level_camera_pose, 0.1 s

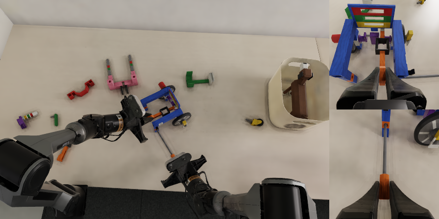R 41 840 142, -34 70 62, 86 -4 51, 13. L -54 785 282, 65 67 36, 47 1 -88, 9. Camera 878, 0 93 37, 100 0 0
R510710286466570562586496551013 L487696321565567536547501412009

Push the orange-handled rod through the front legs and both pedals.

R510710286466570562586496551000 L486696321565567535547501412000
